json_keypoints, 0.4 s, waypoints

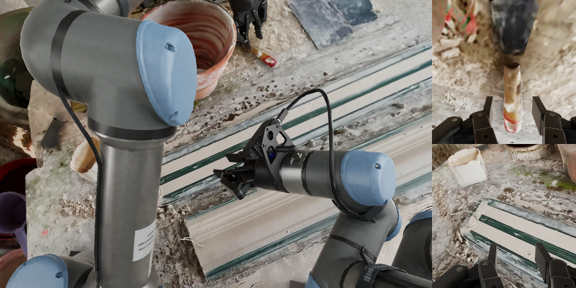R 271 19 144, 21 72 -66, 86 -45 -22, 42. L 692 -21 49, -22 -27 -94, 77 -63 0, 44. Camera 74 -18 767, 37 9 -93, 10 -99 -6
{"right": {"points": [246.0, -67.6, 223.4, 244.6, 33.1, 151.2, 298.1, 5.1, 137.6]}, "left": {"points": [718.3, 10.9, 161.3, 717.2, -41.5, 48.7, 667.4, -0.7, 48.6]}}

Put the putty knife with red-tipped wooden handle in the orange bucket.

{"right": {"points": [246.0, -67.5, 223.4, 244.5, 33.2, 151.2, 298.2, 5.1, 137.6]}, "left": {"points": [708.6, -1.9, 133.6, 708.8, -54.1, 21.0, 658.3, -15.0, 20.8]}}
